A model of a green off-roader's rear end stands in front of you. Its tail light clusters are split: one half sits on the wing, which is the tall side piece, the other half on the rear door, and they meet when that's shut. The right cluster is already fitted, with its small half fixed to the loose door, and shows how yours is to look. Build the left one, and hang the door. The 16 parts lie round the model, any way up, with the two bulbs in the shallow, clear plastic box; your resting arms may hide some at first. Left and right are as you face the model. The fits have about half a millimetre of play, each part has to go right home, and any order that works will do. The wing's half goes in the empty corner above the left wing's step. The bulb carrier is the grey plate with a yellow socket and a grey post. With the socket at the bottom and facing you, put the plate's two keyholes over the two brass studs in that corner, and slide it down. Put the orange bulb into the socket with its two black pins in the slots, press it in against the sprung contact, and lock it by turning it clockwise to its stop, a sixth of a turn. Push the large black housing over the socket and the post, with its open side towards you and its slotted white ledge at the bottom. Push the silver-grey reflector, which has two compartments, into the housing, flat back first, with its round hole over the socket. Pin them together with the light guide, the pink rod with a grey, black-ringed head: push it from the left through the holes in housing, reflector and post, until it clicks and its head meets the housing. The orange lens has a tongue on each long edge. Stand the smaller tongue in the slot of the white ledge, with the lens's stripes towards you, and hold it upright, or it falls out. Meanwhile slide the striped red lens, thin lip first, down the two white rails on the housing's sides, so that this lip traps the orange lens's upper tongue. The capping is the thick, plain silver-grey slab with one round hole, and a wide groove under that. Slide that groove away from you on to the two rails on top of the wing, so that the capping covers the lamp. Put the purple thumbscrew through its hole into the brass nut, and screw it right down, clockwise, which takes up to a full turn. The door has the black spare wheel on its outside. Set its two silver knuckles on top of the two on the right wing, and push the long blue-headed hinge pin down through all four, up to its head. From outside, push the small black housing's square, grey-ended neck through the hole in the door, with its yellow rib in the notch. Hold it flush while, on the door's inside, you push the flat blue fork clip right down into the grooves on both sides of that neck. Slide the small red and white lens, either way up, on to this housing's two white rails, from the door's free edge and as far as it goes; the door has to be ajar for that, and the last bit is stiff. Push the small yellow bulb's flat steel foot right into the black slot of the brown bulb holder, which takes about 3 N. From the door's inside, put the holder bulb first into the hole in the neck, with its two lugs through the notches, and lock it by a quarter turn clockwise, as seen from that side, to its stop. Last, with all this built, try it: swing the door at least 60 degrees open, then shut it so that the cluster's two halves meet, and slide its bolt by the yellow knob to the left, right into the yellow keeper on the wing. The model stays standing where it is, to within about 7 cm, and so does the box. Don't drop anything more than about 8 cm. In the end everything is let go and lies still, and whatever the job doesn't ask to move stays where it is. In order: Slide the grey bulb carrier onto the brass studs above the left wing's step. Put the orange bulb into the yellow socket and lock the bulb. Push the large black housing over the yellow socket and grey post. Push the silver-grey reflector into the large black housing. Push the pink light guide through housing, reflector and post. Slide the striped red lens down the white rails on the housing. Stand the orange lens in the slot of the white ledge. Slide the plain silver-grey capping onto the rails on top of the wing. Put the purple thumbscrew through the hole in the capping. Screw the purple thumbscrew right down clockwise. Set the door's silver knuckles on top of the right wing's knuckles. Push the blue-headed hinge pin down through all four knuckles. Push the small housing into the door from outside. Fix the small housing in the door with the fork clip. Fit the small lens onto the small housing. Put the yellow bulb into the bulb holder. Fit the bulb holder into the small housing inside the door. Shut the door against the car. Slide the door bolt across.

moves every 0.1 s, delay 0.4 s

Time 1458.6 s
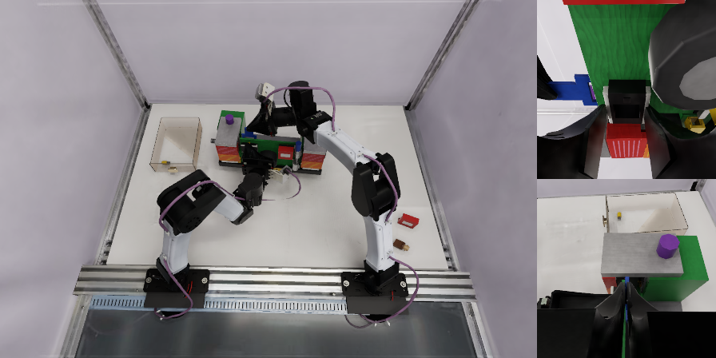C560 R483683401402519511509491599003 L483707397511505599498600495039

R499522502498501496498 L500499503
R499522502498501496498 L500499503
R499522502498501496498 L500499503
R499522502498501496498 L500499503
R499521502498501496498 L500499503
R499521502498501496498 L500499503
R499521502498501496498 L500499503
R499521502498501496498 L500499503
R499521502498501496498 L500499503
R499520502498501496498 L500499503
R499520502498501496498 L500499503
R499520502498501496498 L500499503
R499518502498501496498 L500499503
R499516502498501497498 L500499503
R500512501 L500499503
R500508501 L500499503
